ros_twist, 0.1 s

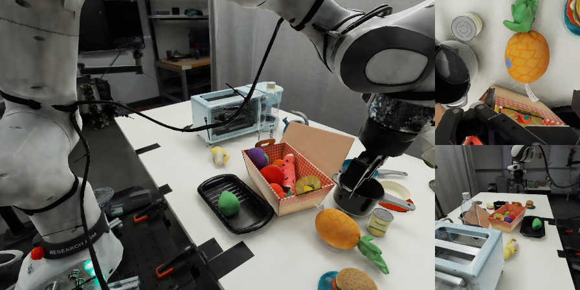R 538 -302 177, 0 16 -99, -100 -6 -1, 88. Camera 97 -456 503, 45 74 -49, 84 -54 -4

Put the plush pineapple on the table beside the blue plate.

twist: {linear: {x: 0.000, y: 0.000, z: 0.000}, angular: {x: -0.01, y: -0.03, z: -0.03}}
gripper: {position: 0.088}
